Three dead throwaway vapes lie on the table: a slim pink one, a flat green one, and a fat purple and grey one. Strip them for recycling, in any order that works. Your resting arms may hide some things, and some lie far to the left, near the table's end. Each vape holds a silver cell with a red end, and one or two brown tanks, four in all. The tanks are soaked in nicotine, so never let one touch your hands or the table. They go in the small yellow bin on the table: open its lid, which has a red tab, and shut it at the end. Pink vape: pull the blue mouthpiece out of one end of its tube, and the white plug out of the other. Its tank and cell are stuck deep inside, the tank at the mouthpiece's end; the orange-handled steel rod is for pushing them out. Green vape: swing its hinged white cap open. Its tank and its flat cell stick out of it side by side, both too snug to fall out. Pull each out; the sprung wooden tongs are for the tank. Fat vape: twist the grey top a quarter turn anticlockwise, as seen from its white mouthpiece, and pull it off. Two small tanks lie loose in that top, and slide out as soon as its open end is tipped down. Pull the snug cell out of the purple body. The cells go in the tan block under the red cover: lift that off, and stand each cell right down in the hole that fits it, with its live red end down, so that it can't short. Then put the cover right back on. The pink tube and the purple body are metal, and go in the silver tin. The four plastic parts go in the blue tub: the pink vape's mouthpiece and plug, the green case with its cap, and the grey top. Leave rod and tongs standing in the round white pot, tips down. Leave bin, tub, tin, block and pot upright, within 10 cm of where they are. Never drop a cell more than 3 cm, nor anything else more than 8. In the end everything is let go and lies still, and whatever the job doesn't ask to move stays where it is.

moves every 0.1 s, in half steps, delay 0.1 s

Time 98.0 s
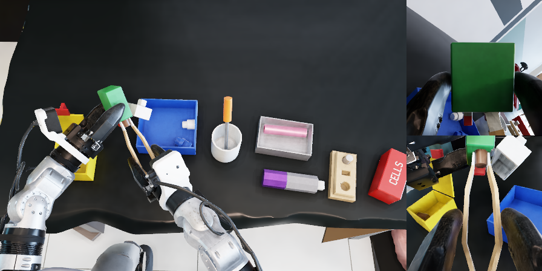C568 R470659305440522577580519557034e523650232 L460647325562494579551427454052e428647244

R504512491 L487480520
R503516487 L483480523
R503518487 L483480523
R504514491 L484476525
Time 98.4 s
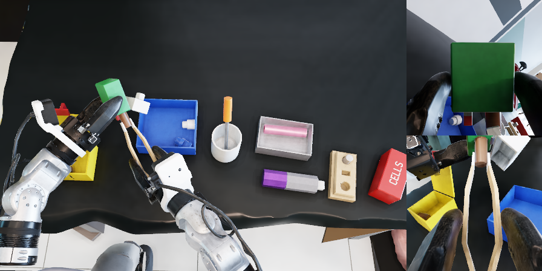C568 R471660304440522577580520557034e524650231 L458644328561494579552428454052e427646247

R503508495 L484474527
R499498494497492488490 L487462538498500509490
R496492493493484479490 L488450549498500517490
R496492493493486479490 L491458539500500515490
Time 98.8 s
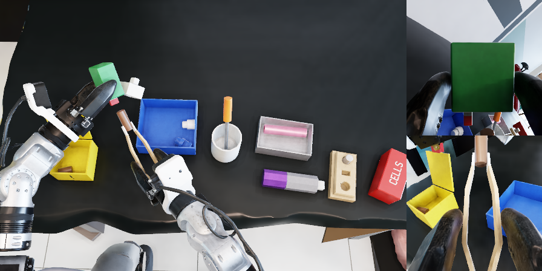C568 R471660303438527574578515560034e525649232 L457637334562497578555432453052e425643254

R496490491493486479490 L483474548505504513490
R498486490492486477490 L475482562514508513490
R498486492493486479490 L472488561516506513490
R496486491490484476490 L480504534506502507490
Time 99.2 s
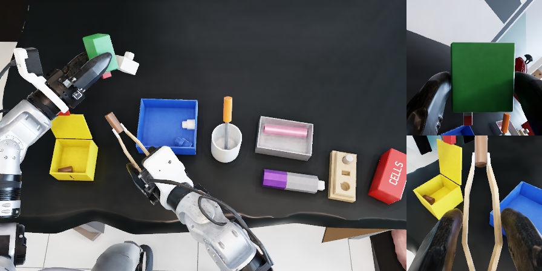C568 R469657302435539565573508568034e527646241 L454632344567497574558440445052e423637263

R494482491489482472490 L488508511
R489482490492478469490 L493498506
R487488491492478469490 L495490505
R488496495496476468490 L493492506
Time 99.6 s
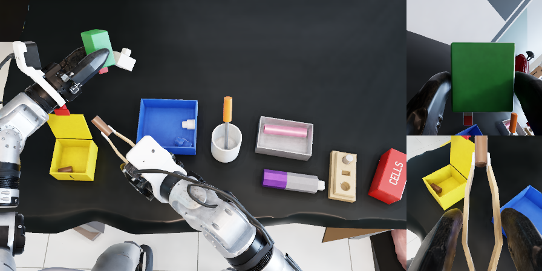C568 R467653301435551556564498576034e527641249 L454633344567498574558439446052e423635266

R486502495498474469490 L495490505
R490510501498474469490 L495492505
R486512503500474469490 L497494503
R486514510500474469490 L496496501
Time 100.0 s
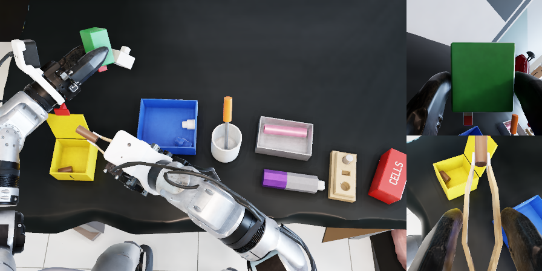C568 R463652300436563544547488587034e525633259 L453633345567497574559440445052e423635266

R483518513502476468490
R478520518503476470490
R477524522503476472490
R476530529505476472490
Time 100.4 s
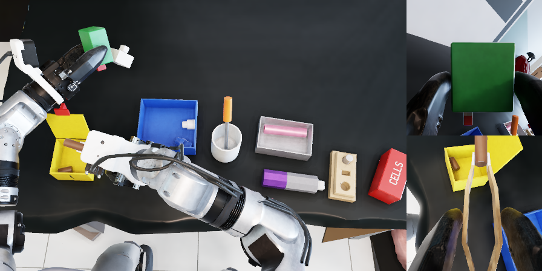C568 R458655301441574532527480594034e520624266 L453632345566497575559440445052e423635266

R475534533505476472490
R487524528505486480490
R495524528505494488490
R496524524504498493490
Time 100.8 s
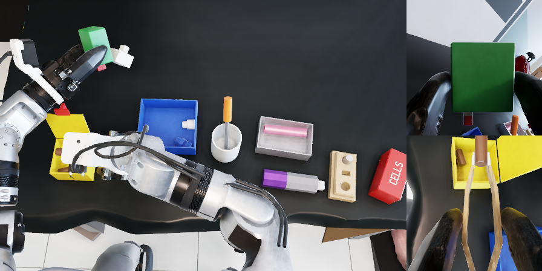C568 R454661303447581526512477597034e513618269 L453632345567497575559440445052e423635266

R491520523504496493490
R497510521505500495490
R501508520
R502508516
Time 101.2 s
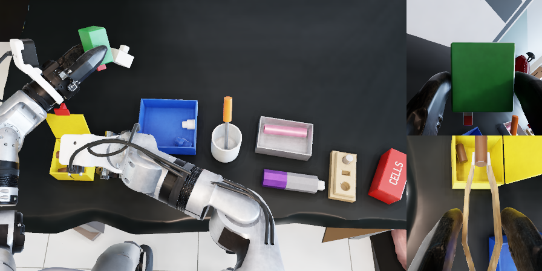C568 R452665304449583525508476597034e510619268 L453632345567497575559440445052e423635266

R502510516
R502512514
R500512515
R502510514
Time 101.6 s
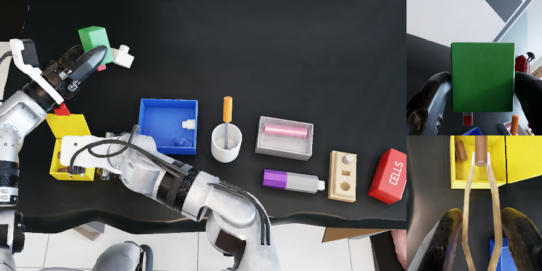C568 R451667304449583525508476597034e509620268 L453632345567497575559440445052e423635266

R504504516
R506500515
R503498514
R503496512
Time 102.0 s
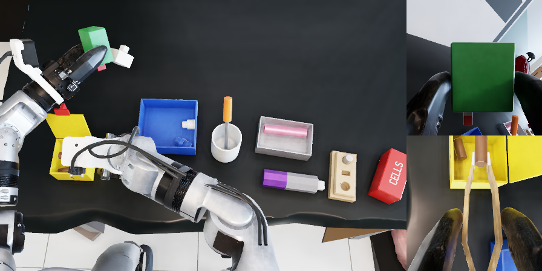C568 R451668305449582525508476597034e508620268 L453632345567497575559440445052e423635266

R505496511
R505496511
R504496509
R504496507
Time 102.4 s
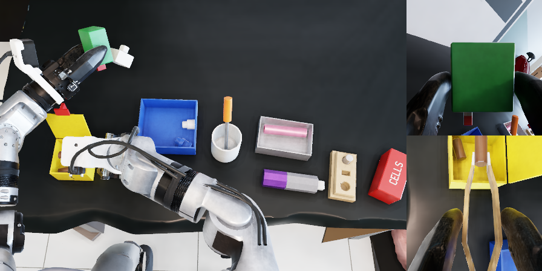C568 R451668306450582526509475596034e508620268 L453632345567497575559440445052e423635266

R501498504
hold
hold
hold
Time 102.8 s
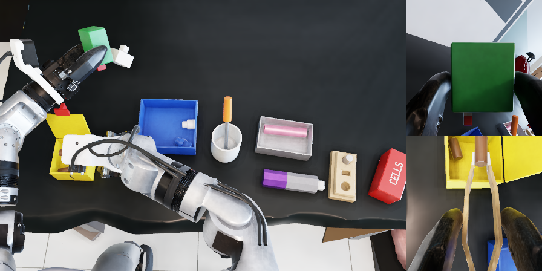C568 R451668306450582527509474596034e508620268 L453632345567497575559440445052e423635266

hold
R500500500500498500509
hold
hold
hold
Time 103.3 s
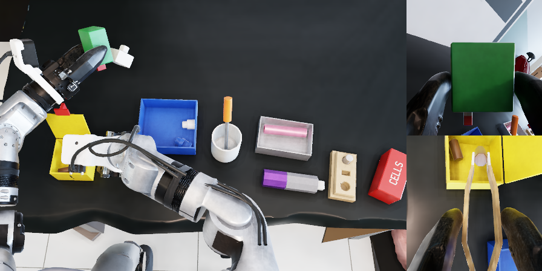C568 R451668306449582526509475596034e508620268 L453632345566497575559440445052e423635266

hold
hold
hold
hold
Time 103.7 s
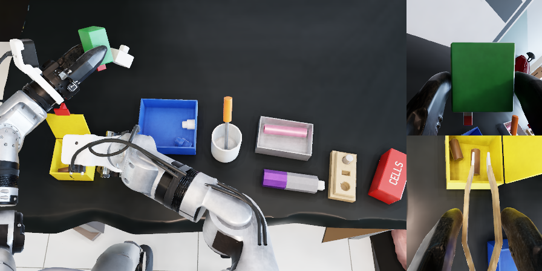C568 R451668306449582526509475596034e508620268 L453632345566497575559440445052e423635266

R500494500
R500486500
R500480500
R497478497
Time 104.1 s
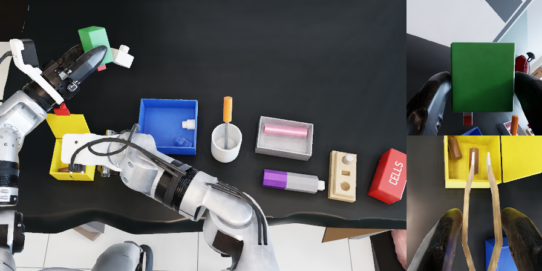C568 R451666307450582527508473596034e508620268 L453632345566497575559440445052e423635266

R497486497
R497492497
R497496497
R498496499
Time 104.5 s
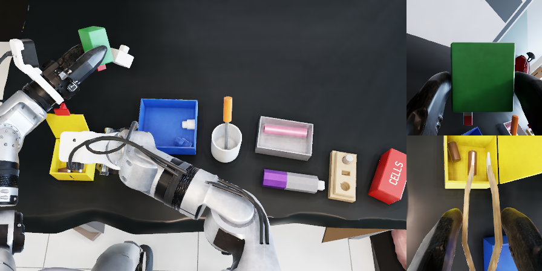C568 R451664306450582527508474596034e509619268 L453632345566497575559440445052e423635266

R498496499
R498498499
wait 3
R515474494502498500500 L510502491507500511490
R532450488504496499500 L518506483513500519490
R524456488 L517504485513502517490
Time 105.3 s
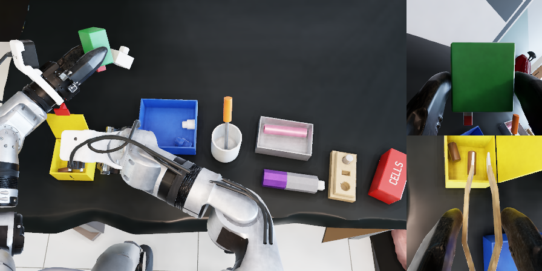C568 R455660306450582528508472596034e513617269 L454633343567498575562446443052e423636265

R527466477504488501500 L517502487510502516490
R545468472508484500500 L515504488510502516490
R560462466512480499500 L517506485513500519490
R556464461512478499500 L519506485513500519490
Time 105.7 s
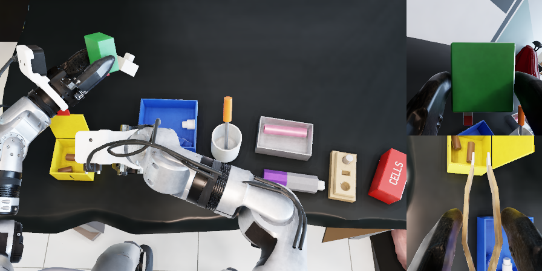C568 R463654303449581528501468595034e523614268 L456633341567500574566454440052e422637262

R554464461513476501500 L519504485513502519490
R557462465515474500500 L519504485513502519490
R533474477511482501500 L512504491508500515490
R534474481513480501500 L510504491510500514490
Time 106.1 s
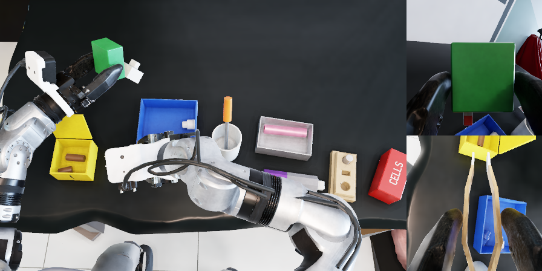C568 R475649298447580528490461592034e537611263 L459634338568502573569465437052e422638260

R546470484515478500500 L512506489511500518490
R559466487518476499500 L511508487511500520490
R557466488518470499500 L515506486514500521490
R560464493522466498500 L515506486517500525490
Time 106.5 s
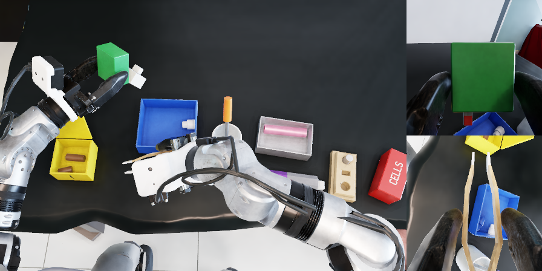C568 R485644295444578527477454586034e546607257 L461635336568505573572476435052e421638259

R547472498518474499500 L512504489513500519490
R549474504520472499500 L514506488514502521490
R556476510522470498500 L513508486517502525490
R563478519525468492500 L514510484518500529490
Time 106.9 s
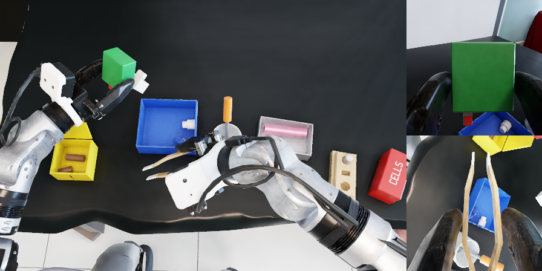C568 R494639295440576526462445574034e552605250 L464636334569507572573491432052e420639257

R555482521523468486500 L516510482520500530490
R545488524521474478500 L516508483520500530490
R542492527521480470500 L514508484520502530490
R536498528520482466500 L515510486520502528490
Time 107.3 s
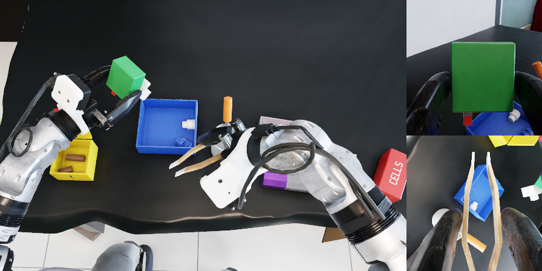C568 R503637299447581526440443556034e552604249 L467638330568512572571513431052e418638255

R534502528518484466500 L513512486520500528490
R532506529518484466500 L513512486520500528490
R531508531518484465500 L511510485520500530490
R527510532518484465500 L511510485520500530490
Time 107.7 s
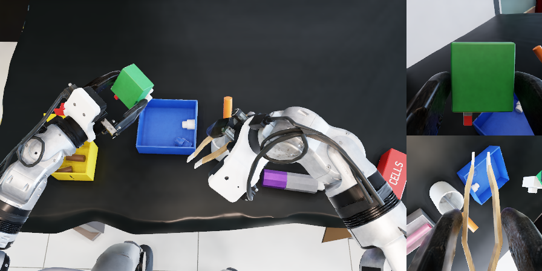C568 R507637303460586531425450543034e550602252 L469640328567515573567530432052e417638254

R525514535518484465500 L511510487520500530490
R523516535518486465500 L511512487520500528490
R522516538520486464500 L509516487520500528490
R518518539520484464500 L509516487521502528490
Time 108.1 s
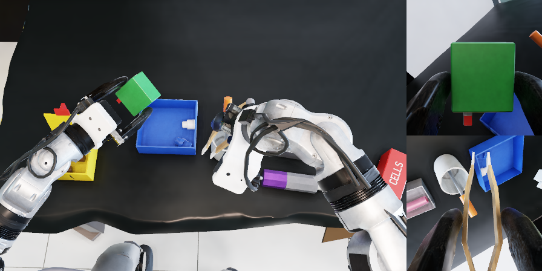C568 R510639310477589538410466526034e546601257 L472642325565519574558550436052e416637254

R515520542520484464500 L510514489523504527490
R513524542520484464500 L511512487525506525490
R513524542520486464500 L511512487524508523490
R511526543520486464500 L511514487526508522490
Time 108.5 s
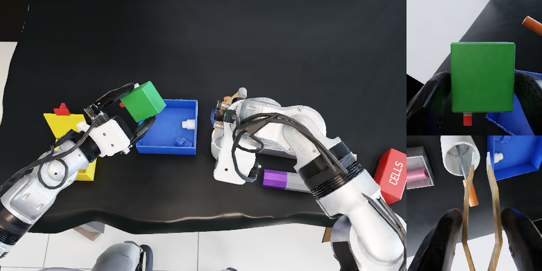C568 R510644316491588547402483512034e542602261 L474644322566518573547566441052e415636254

R509528543518486466500 L511514487526508522490
R508536533515490471500 L509518487524506523490
R510540522511494479500 L509518487524506523490
R509548510507498488500 L511518487526508522490
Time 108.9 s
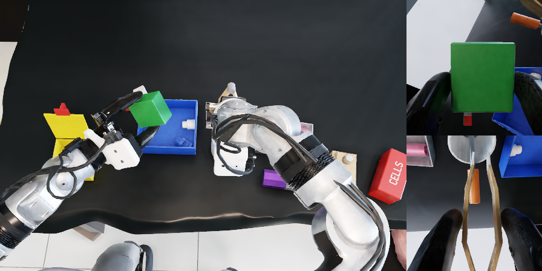C568 R510650321500585553400498504034e539605263 L477646319568516572535579450052e415636253

R507552502504498493500 L511520487526508522490
R506550499 L511518487524508521490
R504542499 L510514489521506519490
R504536499 L506512492518504516490
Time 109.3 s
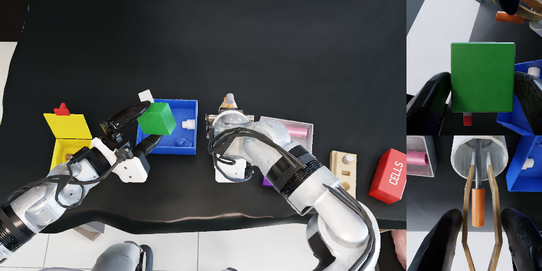C568 R510659320501584554400500503034e538609263 L479649317570515570522588459052e414636253

R502522500 L503508497513502509490
R502518500 L501506498510500508490
R502518500 L503504497510500508490
R501520498 L503504497510502508490
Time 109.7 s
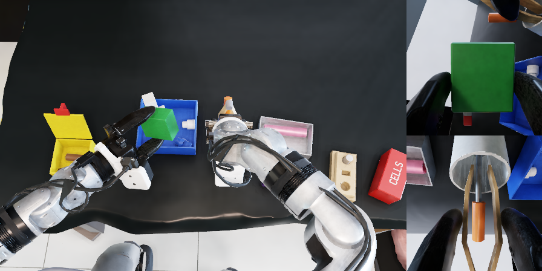C568 R510662320501584554400500503034e538612263 L480650316570515569517591463052e414636253

R504518499 L505504497510502506490
R504518499 L503504497510502506490
R503518497 L501506498510500508490
R504516499 L502504500510500506490
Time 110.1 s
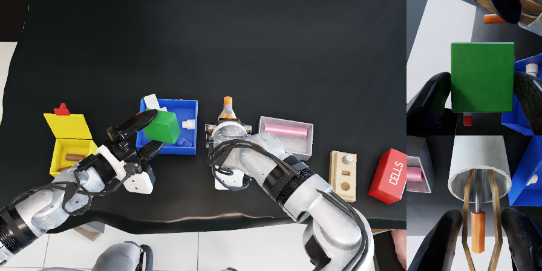C568 R510665319501584554400500503034e538613262 L481651315571515569513593467052e414636253

R502510500 L500502502507500502490
R502506501
R504504501
R504504501
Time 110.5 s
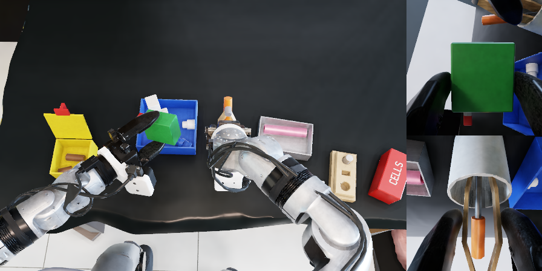C568 R510665319501584555400500503034e538614262 L481651315571514569512594468052e415636254

R504504501
R504504501
R504502501
hold
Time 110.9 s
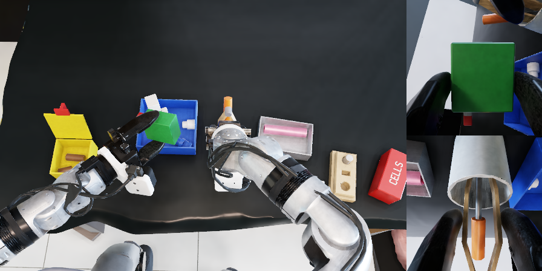C568 R511666319502584555400500503034e538614262 L481651315571514569512594469052e415636254

hold
hold
R500500500500500500525 L506506492508502508490
R500500500500500500525 L513514486517506516490
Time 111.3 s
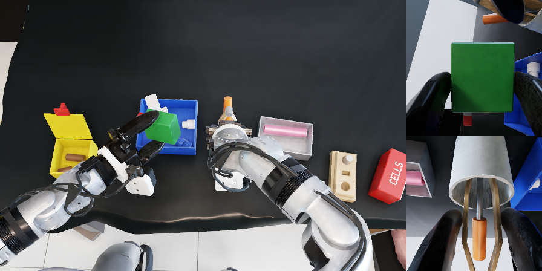C568 R511666319502584555400500503051e538614262 L481652314571513569510595471052e415636254

R500500500500500500513 L518520481520508522490
L520520481522510521490
R499476482 L516518483519508520490
R499454463 L514518484519506518490
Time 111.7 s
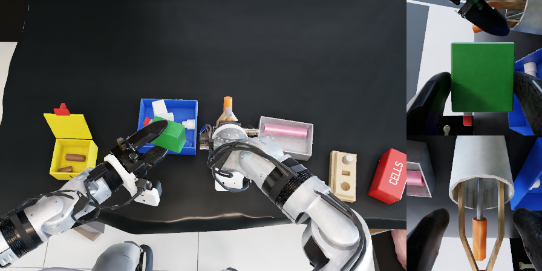C568 R512664318503584555400501504058e540613261 L484655311574514566497599483052e416637254

R491436449 L513516486517506516490
R483442440498502509500 L516518483519506518490
R483452434495506514500 L520520481521508519490
R484472453489514521500 L521524478524508521490
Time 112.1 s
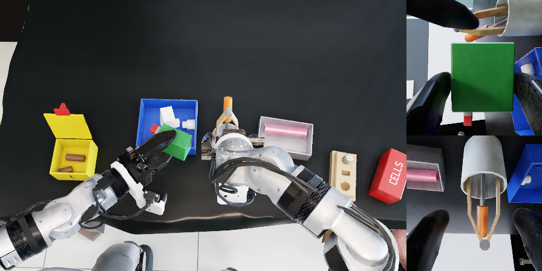C568 R511656309502584553400499506058e545611258 L487657308575514565487599494052e417638254

R487486472486520526500 L521524478524508523490
R489494488483526531500 L514516484514504515490
R494496493481528532500 L506508492506502507490
R497496495481530532490 L500504498
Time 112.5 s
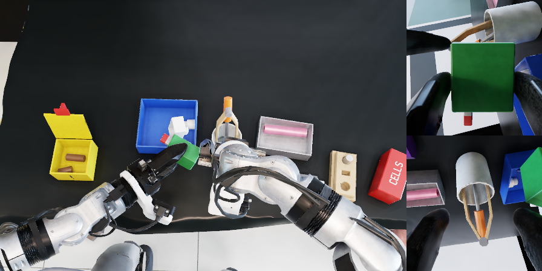C568 R509655305495589545403484520058e547611255 L490660305576514563479598504052e418639254

R497496495481530532490
R495496495481530532495
R495496497481530532500
R495496495481528532500
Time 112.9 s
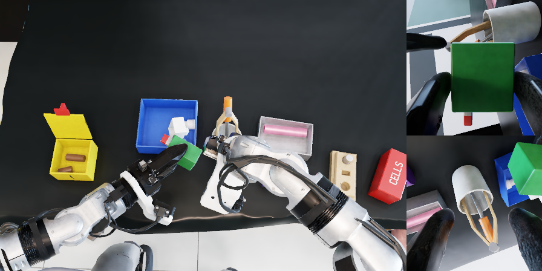C568 R509655304484592536414469541049e547612254 L490660305576514563478598504052e418639254

R493496496482528534500
R493494496482528534500
R491494498482530534500
R491494498482530534500
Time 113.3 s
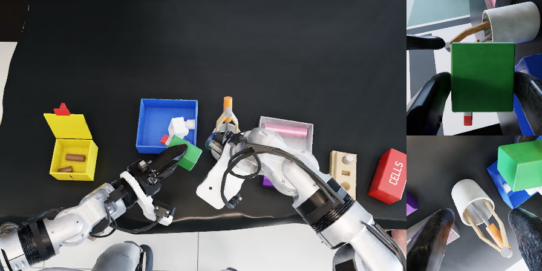C568 R508656303473592528430461559049e548614253 L490660305576514563478598504052e418639254

R489494499482530534500
R487494499482528534500
R487492499481528532500
R487494499481528532500
